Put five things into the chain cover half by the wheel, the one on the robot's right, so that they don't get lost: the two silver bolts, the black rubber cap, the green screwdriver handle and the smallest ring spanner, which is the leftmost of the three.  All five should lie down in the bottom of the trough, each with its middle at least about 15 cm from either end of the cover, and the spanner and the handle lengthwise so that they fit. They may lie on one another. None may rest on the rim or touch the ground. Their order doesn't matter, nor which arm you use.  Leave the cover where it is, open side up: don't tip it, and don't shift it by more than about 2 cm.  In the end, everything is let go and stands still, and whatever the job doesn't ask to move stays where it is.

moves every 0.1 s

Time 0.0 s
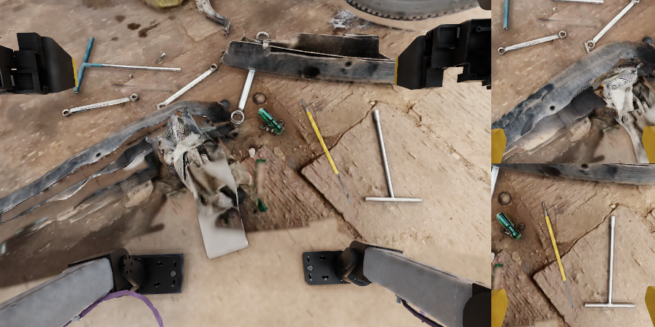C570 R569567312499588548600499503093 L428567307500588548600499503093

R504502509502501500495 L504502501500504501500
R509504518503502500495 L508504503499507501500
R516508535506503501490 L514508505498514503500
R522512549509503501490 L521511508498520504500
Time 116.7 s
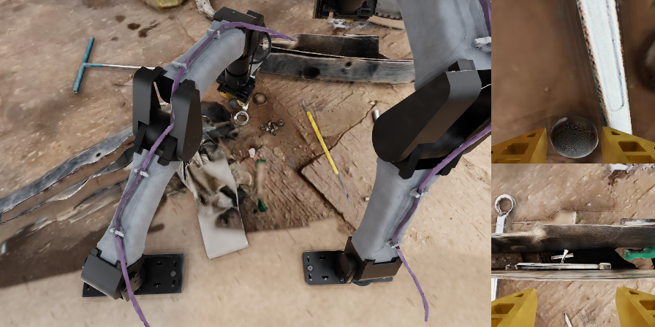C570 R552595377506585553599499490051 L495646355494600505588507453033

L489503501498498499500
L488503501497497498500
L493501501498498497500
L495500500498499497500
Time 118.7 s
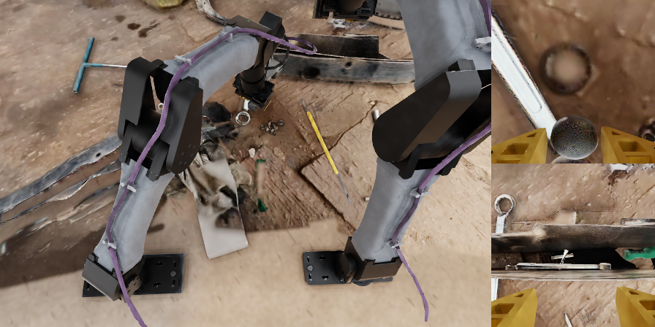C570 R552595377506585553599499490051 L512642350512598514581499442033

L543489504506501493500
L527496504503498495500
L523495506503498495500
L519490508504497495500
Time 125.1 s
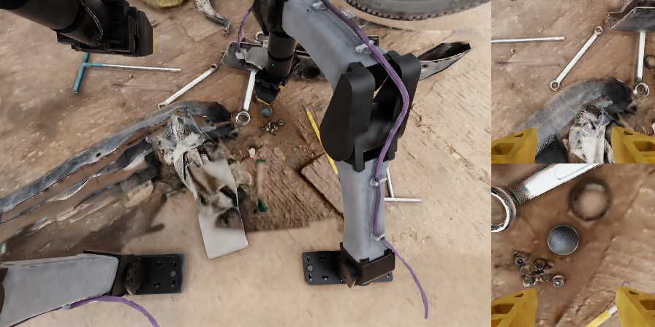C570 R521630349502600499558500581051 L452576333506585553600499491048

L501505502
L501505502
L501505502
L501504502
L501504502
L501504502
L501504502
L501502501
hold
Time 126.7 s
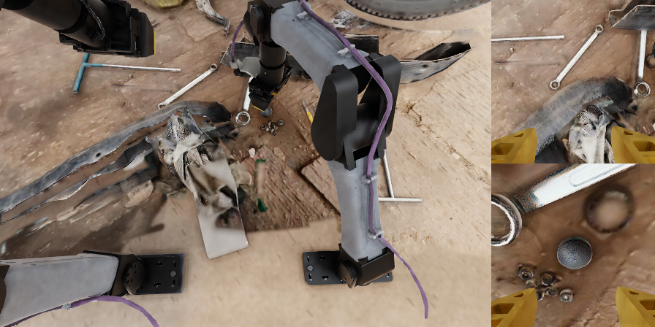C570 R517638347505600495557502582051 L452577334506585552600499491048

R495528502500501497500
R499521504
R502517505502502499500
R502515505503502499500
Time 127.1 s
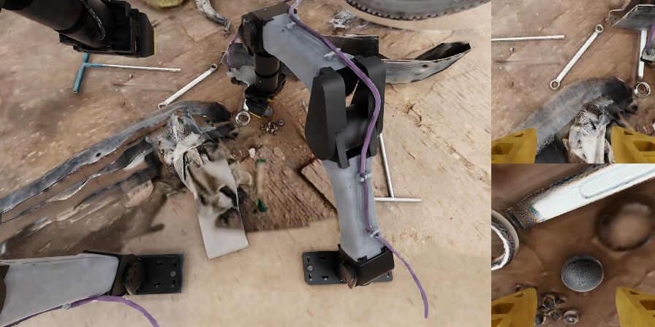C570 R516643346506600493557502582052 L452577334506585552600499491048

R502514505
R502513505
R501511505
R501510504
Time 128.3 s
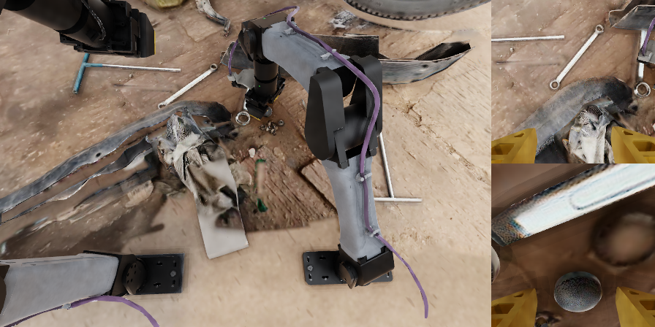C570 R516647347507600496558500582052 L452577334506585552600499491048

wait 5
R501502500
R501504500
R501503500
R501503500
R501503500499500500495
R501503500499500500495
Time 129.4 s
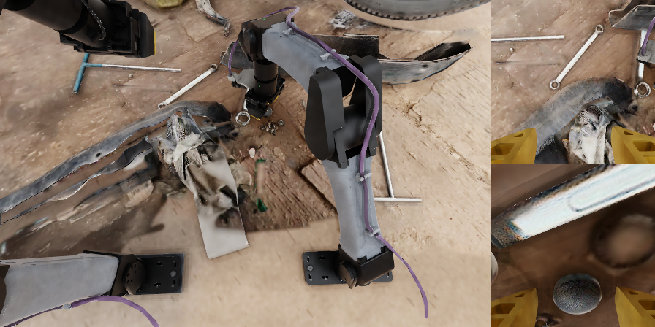C570 R516648347507600496558500582049 L452577334506585552600499491048

R501503500499500500492
R501503500500500500492
R501503500500500500492
R501503500500500500492
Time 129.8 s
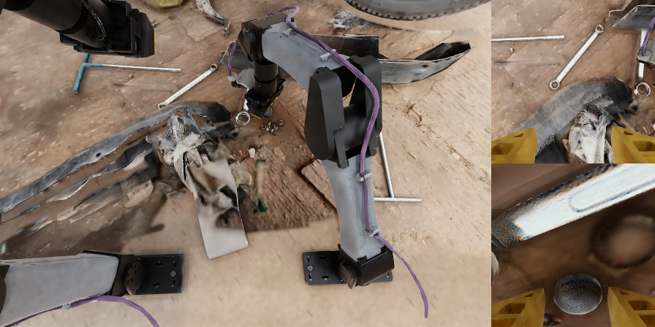C570 R516648347507600495558500582039 L452577334506585552600499491048

R501503500500500500492
R501503500499500500492
R501503500499500500492
R501503500499500500492
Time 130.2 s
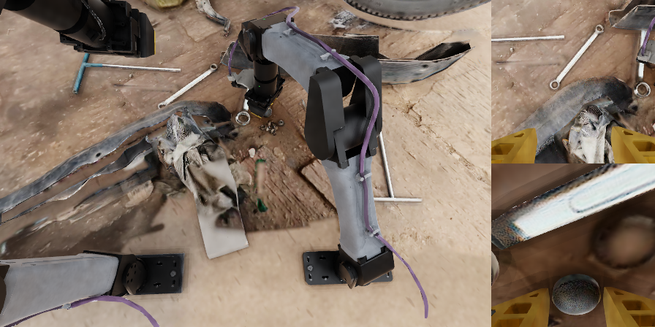C570 R516648347507600496558500582034 L452577334506585552600499491048

R501503500499500500495
R501503500499500500506
R501503500
R501503500
R501503500
R500503499
R500503499
R500502499
R500503499
R500502499
R500503499
R500502499
R500503499
R500502499
R500503499
R500498499
R500493499
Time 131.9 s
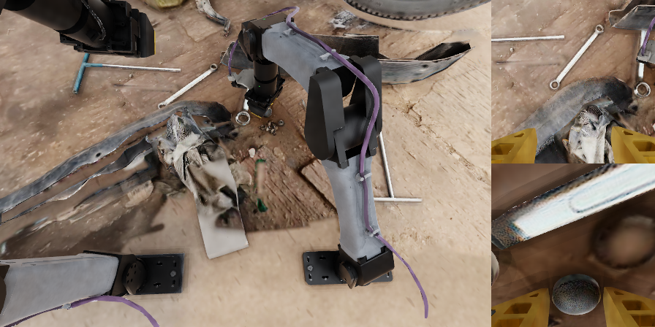C570 R516648347507600495558500582034 L452577334506585552600499491048

R500489499
R500484499
R500476499502500500500
R500468499503501501500
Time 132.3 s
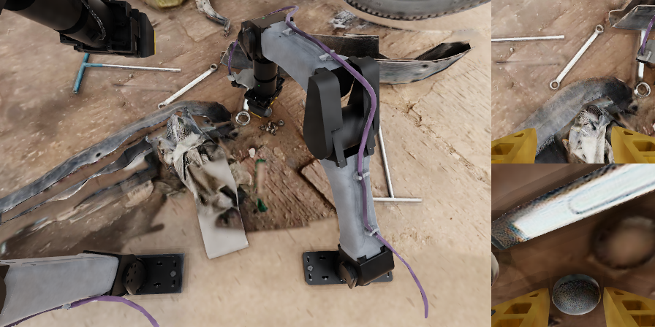C570 R516648348507600495558500582034 L452577334506585552600499491048

R502451500507504503500
R503435502510507504500
R507416507515515508500
R511400510519522512500
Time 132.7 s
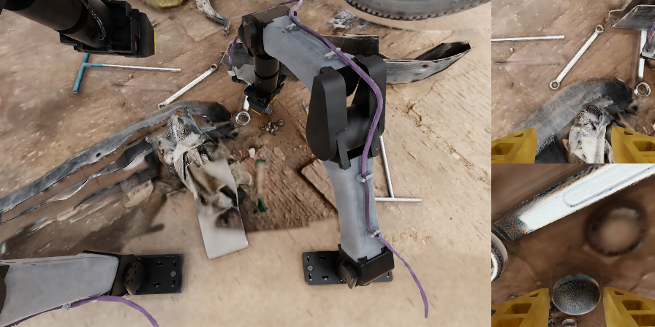C570 R516641349505600499563498578034 L452577334506585552600499491048

R518396515521528515500
R522403515520532517500
R525418517517534518500
R524428519516534520500
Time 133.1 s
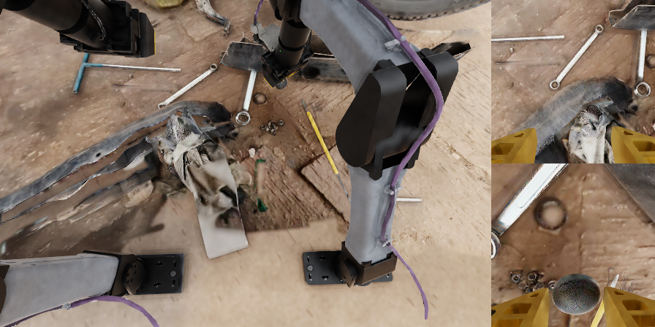C570 R526622355498599514584494554034 L452577334506585552600499491048

R529436528518533521500
R535435536521533521500
R544438547525532519500
R550443554526531517500
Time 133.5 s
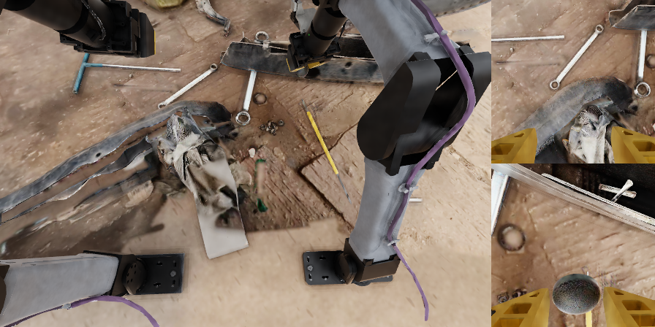C570 R541618363494597523598501522034 L452577334506585552600499491048

R547452556525526514500
R543462557522521512500
R529479549516514509500
R518494539510509507500
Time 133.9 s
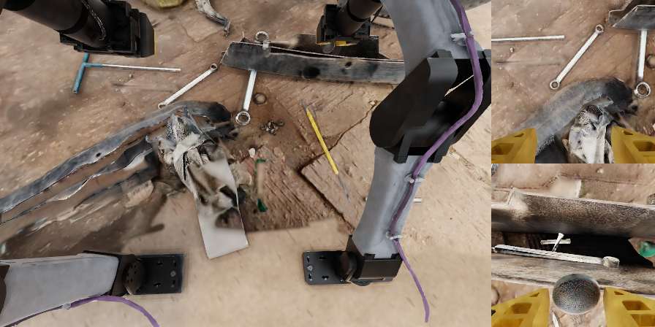C570 R557615379495592538600506499034 L452577334506585552600499491048

R507494524506504506500
R502484517507502505500
R498474509507501505500
R496476504506500504500
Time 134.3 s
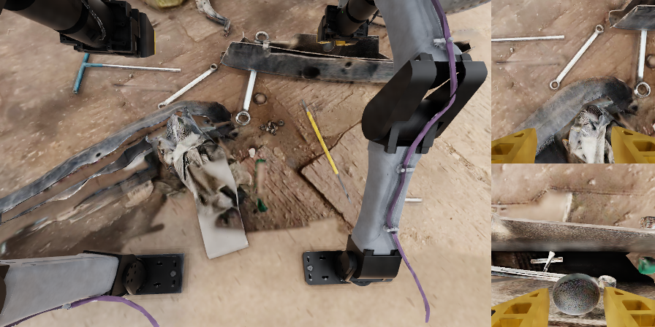C570 R559618384495592540600507496034 L452577334506585552600499491048

R496477502505500504500
R496477501505500504500
R497477501505500504500
R497477501505500504500
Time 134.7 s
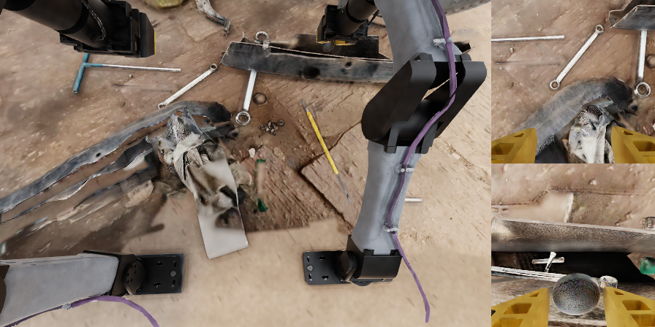C570 R559618384494592540600508496034 L452577334506585552600499491048

R497478501505500503500
R499478501505500502500
R500479501504500502500
R501479501504500501500
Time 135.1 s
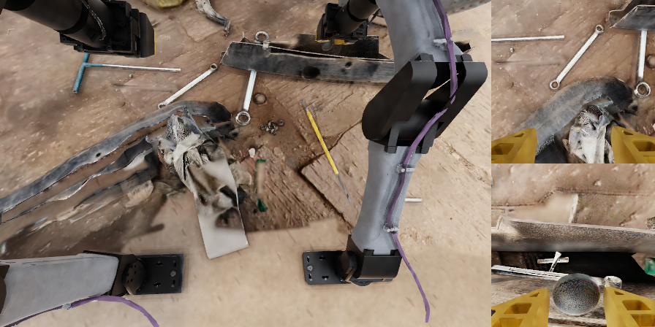C570 R558616384492591541599511496034 L452577334506585552600499491048

R501482501504500500500
R500492499
R499497498
R499500498
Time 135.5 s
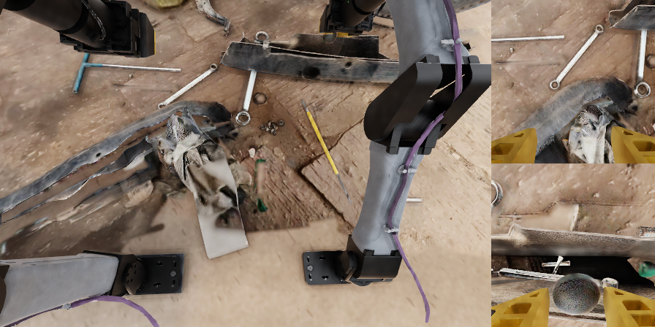C570 R558612384492589544599511497034 L452577334506585552600499491048

R499503498
R500504498
R499503499
R499501500
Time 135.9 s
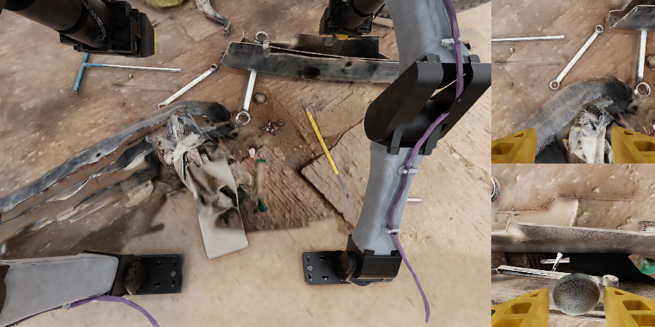C570 R558613384492590543599511496034 L452577334506585552600499491048

R500499502
R501498502
R500497502
R500497502
R500498502
R501506503500500500500
R501514505499500500500
R501524507497500501500
R500535509496500501500
R500539510495500501500
R500544511495500501500
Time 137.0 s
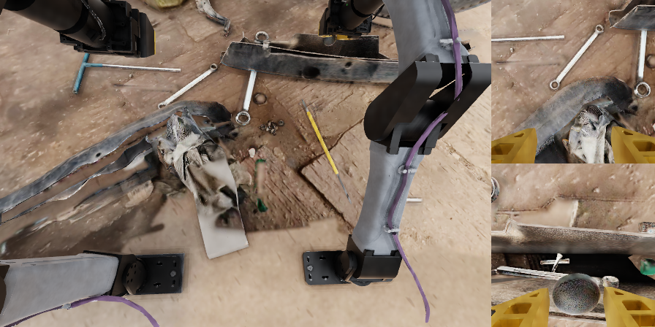C570 R558614384492590543599511496034 L452577334506585552600499491048

R500547512494500501500
R501546510495500501500
R500543511495500501500
R501542509495500501500
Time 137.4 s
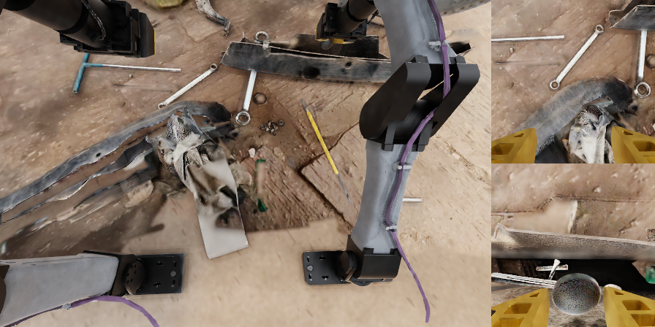C570 R558619386492590542599511496034 L452577334506585552600499491048

R501545510495500501500
R501546508494500501500
R501540507496500501500
R501534506496500501500
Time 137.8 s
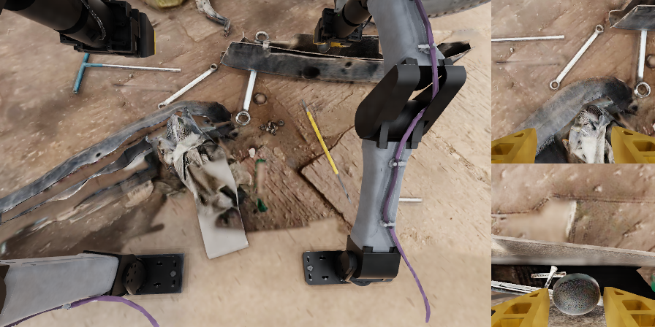C570 R558623388492591541599511496034 L452577334506585552600499491048

R501531504496500501500
R501529503496500501500
R501529503496500501500
R501529503496500501500
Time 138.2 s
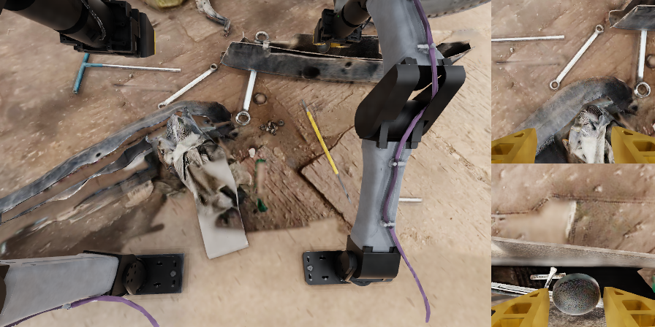C570 R558624388492591540599511496034 L452577334506585552600499491048

R501528503496500501500
R501522502497500501500
R500511502
hold
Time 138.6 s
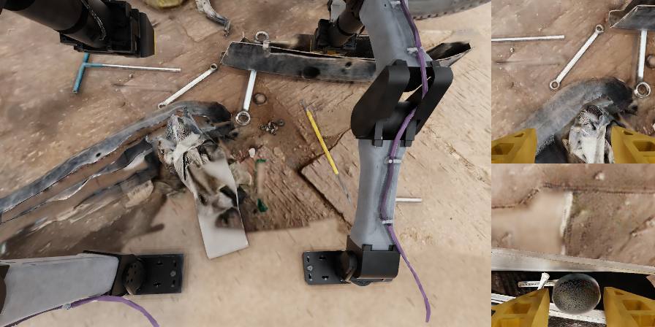C570 R559631388491592537599511496034 L452577334506585552600499491048

R499497501
R499497501
R500498500
hold
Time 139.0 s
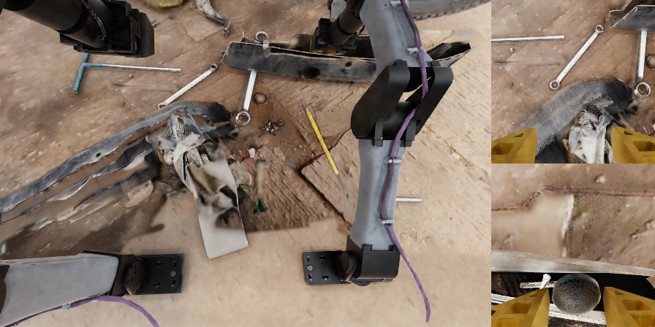C570 R559631389491592538599512496034 L452577334506585552600499491048

hold
hold
R500499499500500500514
R500499499500500500509
R500499499500500500505
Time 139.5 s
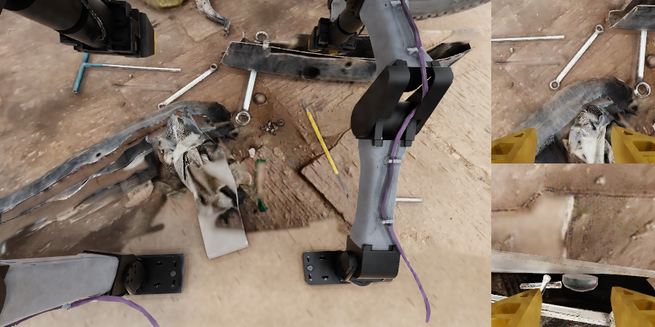C570 R559631389491592538599512496044 L452577334506585552600499491048

hold
hold
hold
R500498499
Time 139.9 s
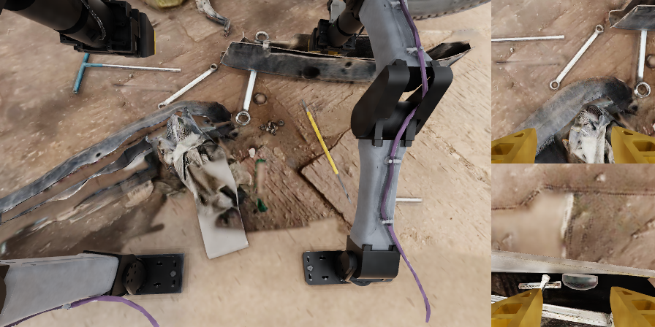C570 R559632389491592537599512496044 L452577334506585552600499491048

R500496500
R500496500
R500496500
R500496500
R500489496
R499481493
R499472490501500500500
R499463488502500500500
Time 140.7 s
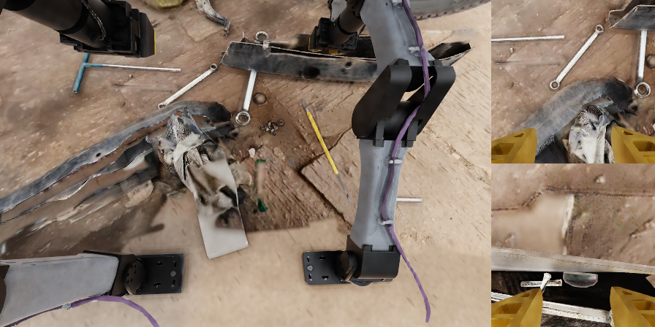C570 R559629388491592538599512496044 L452577334506585552600499491048

R499453486504500500500
R499447486506500500500
R502442484507500499500
R506440484508501497500
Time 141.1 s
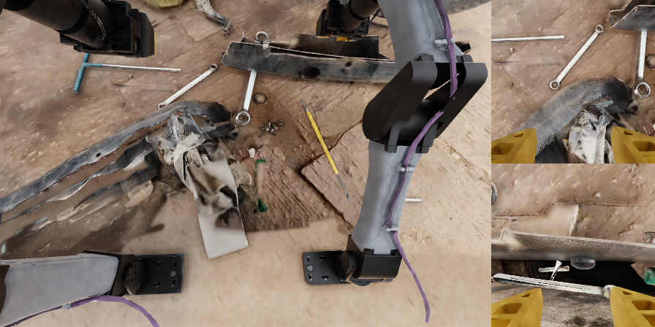C570 R558614386491589545599512497044 L452577334506585552600499491048

R514440480508503494509
R522441476507504491509
R525448476506505490511
R528454477505506489506
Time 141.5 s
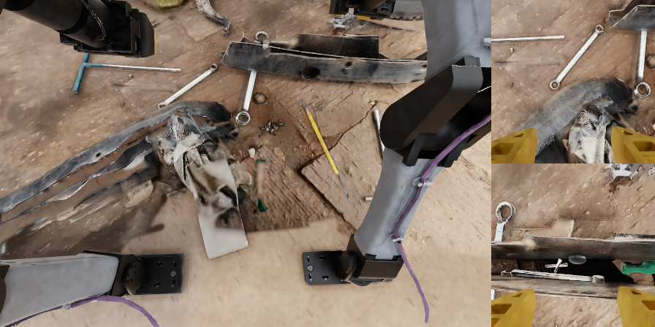C570 R562595381495583555599509495055 L452577334506585552600499491048

R523469480502505489506
R519479483500504490500
R514491487498503492500
R511495489497502493500
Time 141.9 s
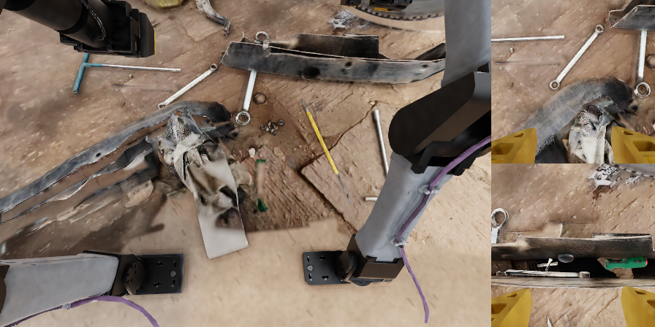C570 R566589378500582557600505492059 L452577334506585552600499491048

R509495491498501494500
R508494493499501494500
R508492494500501495500
R508492495500501495500
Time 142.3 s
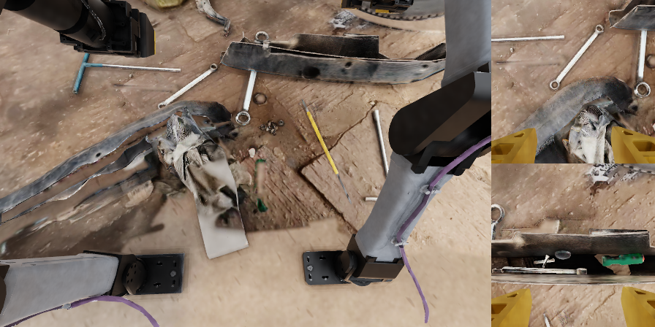C570 R567590377502583555600503492059 L452577334506585552600499491048

R506492495500501496500
R505491497501501497500
R503493498
R501495499
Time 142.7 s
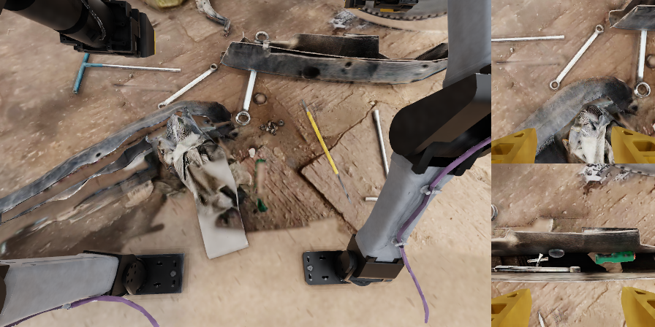C570 R568588376505583555600500491059 L452577334506585552600499491048

R500496500
hold
R499503501
R499504501
